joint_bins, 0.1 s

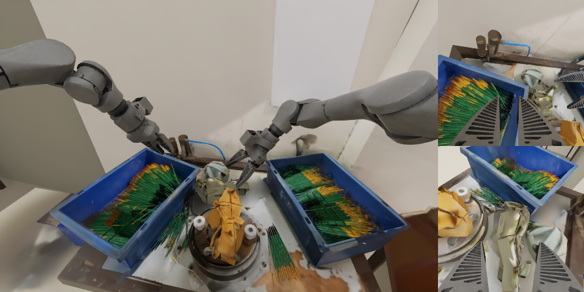R joints 27 -22 -140 -49 68 23 60, 455 -41 138, -6 59 -81, 95 29 14, 108. L joints -31 71 98 -100 -133 55 29, 458 226 252, 41 -31 -85, -20 -95 25, 35. Base. Camera -116 26 636, 85 -1 -53, 0 -100 2

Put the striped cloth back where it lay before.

124 131 129 135 128 130 132 233 128 128 128 128 128 128 128 76 128 128 128
